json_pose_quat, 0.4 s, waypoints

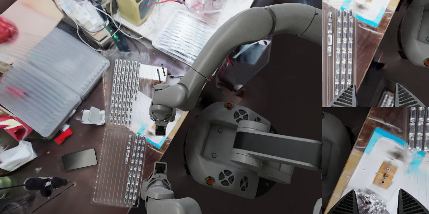R 501 39 93, 0 -1 -100, 98 21 0, 67. L 449 298 171, 7 -7 -99, -98 -19 -6, 59. Camera 448 220 1153, 7 -21 -97, -96 -29 0
{"right": {"position": [0.501, 0.039, 0.093], "rotation": [0.003, 0.630, 0.776, -0.002], "gripper": 0.067}, "left": {"position": [0.449, 0.298, 0.171], "rotation": [0.005, 0.769, -0.638, 0.050], "gripper": 0.059}}

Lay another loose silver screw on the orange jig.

{"right": {"position": [0.495, 0.016, 0.109], "rotation": [0.001, 0.638, 0.770, -0.004], "gripper": 0.070}, "left": {"rotation": [0.004, 0.768, -0.638, 0.050], "gripper": 0.060}}
